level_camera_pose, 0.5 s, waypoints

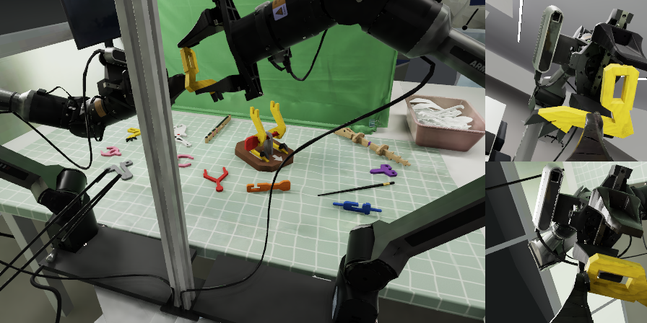R -65 124 455, -84 45 30, 34 87 -36, 64. L -112 150 479, 84 -46 -29, -50 -43 -75, 38. Camera 531, 0 54 84, 100 0 0
R484531364416545530534587464064 L472537370584454471450457425038

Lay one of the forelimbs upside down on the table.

R484531364416545530534587464022 L470537369583454470449458425039
